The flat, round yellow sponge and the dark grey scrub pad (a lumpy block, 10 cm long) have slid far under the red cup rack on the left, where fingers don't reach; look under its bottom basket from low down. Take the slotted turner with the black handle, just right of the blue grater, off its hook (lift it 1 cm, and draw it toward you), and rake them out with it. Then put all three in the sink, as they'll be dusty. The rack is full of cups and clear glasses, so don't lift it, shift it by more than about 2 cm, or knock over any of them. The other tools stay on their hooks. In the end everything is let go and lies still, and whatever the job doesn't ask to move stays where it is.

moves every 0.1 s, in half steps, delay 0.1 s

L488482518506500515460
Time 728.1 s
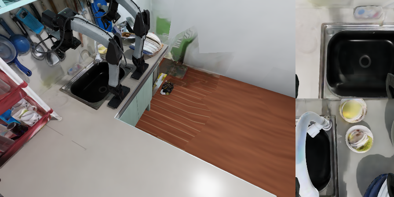C553 R428631515461590520546500589098 L382627426456587523545500589098

L474464537514500527460
L471448549520500537462
L477444553523498538480
L479444552522496536491
L476448551522496536500
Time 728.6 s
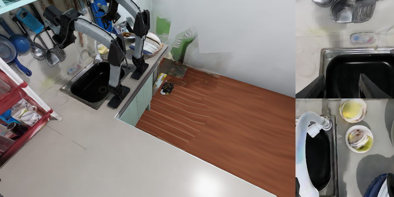C553 R428631515461590520546500589098 L375619435439572532548501588039

L474450550521494534500
L475450548521494534500
L474448546521494534500
L473448544522494536500
L466450547521494534500
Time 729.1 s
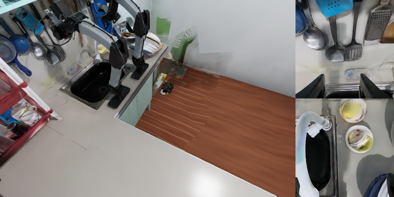C553 R428631515461590520546500589098 L367607447421545542548501588039

L460452550521494534500
L452460551519494529500
L446476551514496522500
L446490547509496516500
L465498530506496508500
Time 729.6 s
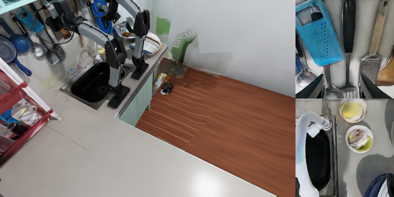C553 R428631515461590520546500589098 L358596458413517546547501588039

L473496524505498507500
L473488524507498510500
L473488529507498510500
L475492528503500507500
L479490522503500507500
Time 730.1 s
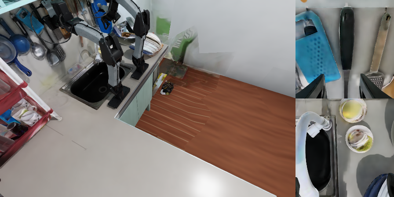C553 R428631515461590520546500589098 L351595463411509545546501589039

L484484518503500507500
L487478516504500509500
L489474515504500509500
L490472517504500509500
L490470517505500511500
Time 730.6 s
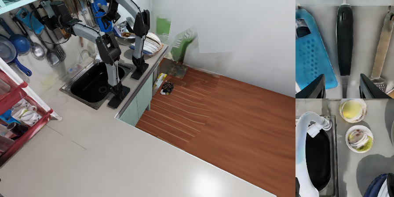C553 R428631515461590520546500589098 L348596466411507545546500589039

L495466513505500511500
L499466507504500509500
L502468506503500507500
L502468506503500507500
L502468506503500507500
L502468506503500507500
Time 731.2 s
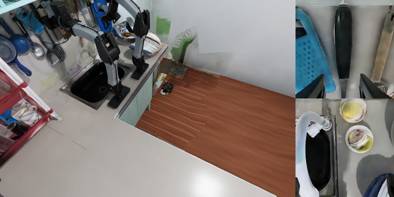C553 R428631515461590520546500589098 L346596467411505545546500589039

L502472504503500507500
L501482502
L498492501
hold
hold
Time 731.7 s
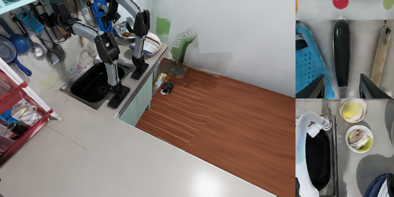C553 R428631515461590520546500589098 L346592468411502545545500589039

hold
hold
L487496505
L472494512
L462496514
L460502513
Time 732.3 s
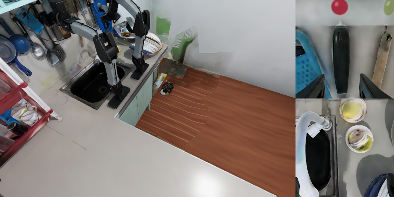C553 R428631515461590520546500589098 L344591470411501545545500589039

L475504506
L478502505
L479500502
L481502502
L480508500
